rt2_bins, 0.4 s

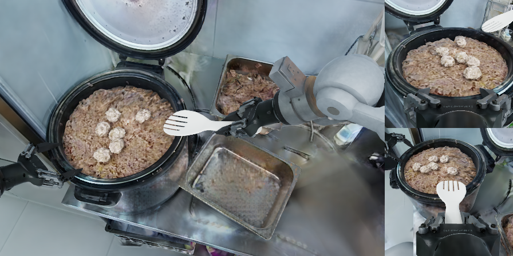R 440 -42 381, 25 59 -77, 89 -45 -6, 33. L 418 344 282, 58 -58 -56, -71 -71 0, 102. Camera 95 34 951, 51 -1 -86, -2 -100 0

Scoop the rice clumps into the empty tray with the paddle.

0 137 162 129 117 139 107 255 128 128 128 128 128 128 0
